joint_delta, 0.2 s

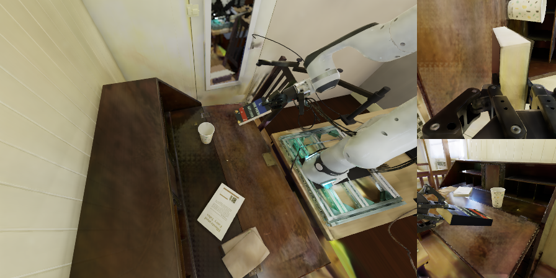R joints -65 -3 -27 -154 78 118 -56, 179 -389 132, 86 -10 -50, 50 -7 87, 30. Camera 637 126 746, -13 -51 -85, -97 23 1

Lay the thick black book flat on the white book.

R501502501501500498499483
